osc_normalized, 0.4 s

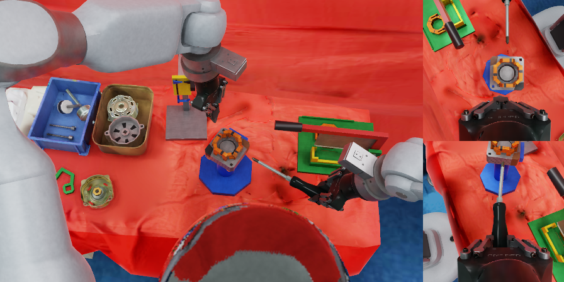R 366 -157 134, 17 38 -91, 94 -35 2, 22. L 496 77 190, -6 -13 -99, -90 44 0, 0. Camera -33 21 1107, 46 5 -89, 12 -99 0

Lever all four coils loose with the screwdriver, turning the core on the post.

[0.027, 0.062, -0.010, -0.056, 0.020, -0.001, 1.00, 0.000, 0.000, 0.002, 0.000, 0.000, 0.000, 1.00]
